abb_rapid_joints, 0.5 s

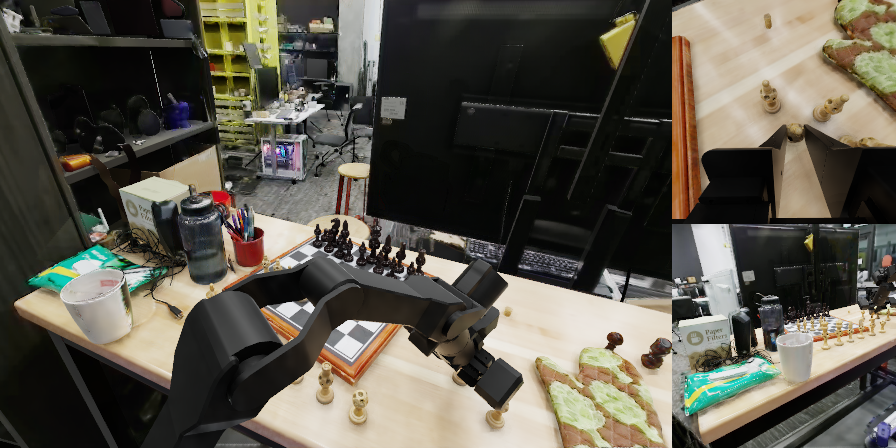R joints -33 125 92 -22 0 0, 459 -299 47, 49 -31 -82, -54 -84 0, 17. Camera 13 -218 524, 82 31 -48, 38 -93 4
MoveAbsJ [-33.2,124.8,92.1,-21.9,-0.2,-0.1], vmax, fine, tool0;
g_MoveTo 16.6;

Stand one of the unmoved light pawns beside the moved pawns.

MoveAbsJ [-33.1,122.7,91.2,-23.2,-0.1,0.0], vmax, fine, tool0;
g_MoveTo 31.4;
